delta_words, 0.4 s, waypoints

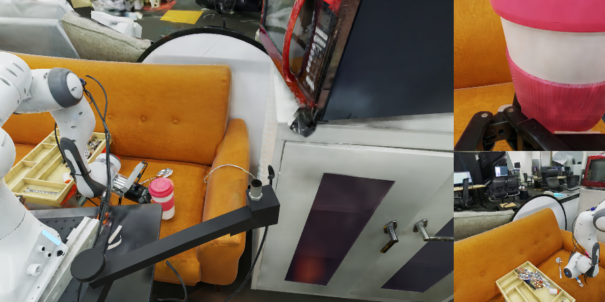R -255 934 670, 90 37 -22, -23 -1 -97, 77. Camera 1073, 0 68 73, 100 0 0

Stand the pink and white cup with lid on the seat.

R left 1 down 24 away 11 tipright 1 close 41
